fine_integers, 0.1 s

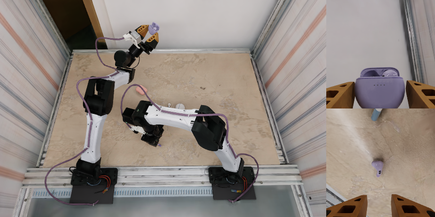R 149 27 65, -7 -19 -98, 91 -42 2, 22. L 573 45 318, 51 -68 53, -76 -65 -9, 49. Camera -174 0 939, 49 0 -87, -1 -100 0
14917,2671,6507,25371,16156,-2370,2224,57299,4537,31814,10935,-6214,20862,4904

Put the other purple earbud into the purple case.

14638,2651,6708,25328,16312,-2523,2200,57696,4739,31196,11187,-6038,20792,627
